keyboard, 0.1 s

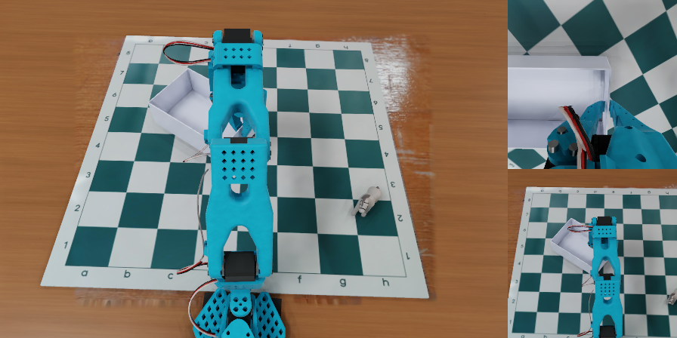R -22 413 338, -1 100 -1, 82 1 -58, 2. Camera 476, 1 84 54, 100 -2 0

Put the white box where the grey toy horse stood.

> a3 f1 s1 q3 x2
